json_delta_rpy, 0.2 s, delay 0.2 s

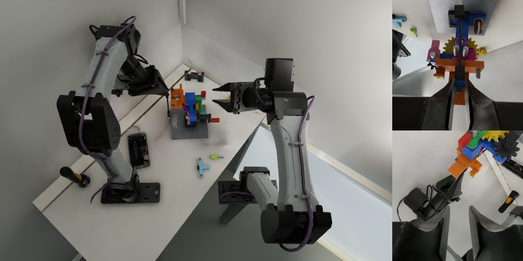R 218 -87 280, 57 55 -61, -74 2 -68, 26. L 289 82 206, -2 -36 -93, 100 5 -4, 13. Camera -192 -8 837, 47 -2 -88, -2 -100 1

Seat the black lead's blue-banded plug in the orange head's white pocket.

{"left": {"position": {"x": -0.1, "y": -0.3, "z": 0.3}, "rotation": {"roll": -0.1, "pitch": -0.1, "yaw": -0.1}, "grip": 0.00}}
